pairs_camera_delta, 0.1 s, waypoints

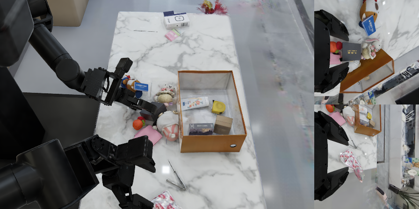R -3 219 740, 62 50 61, -5 80 -60, 82. L -25 27 1070, 69 39 61, 62 10 -77, 82. Camera 911, 0 -60 -80

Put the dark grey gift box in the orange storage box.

R: position x=+0 y=+0 z=+0 rotation rx=+0.1 ry=+0.0 rz=+0.0 grip=+1 | L: position x=+4 y=+1 z=+2 rotation rx=+0.5 ry=+0.3 rz=-0.2 grip=-22
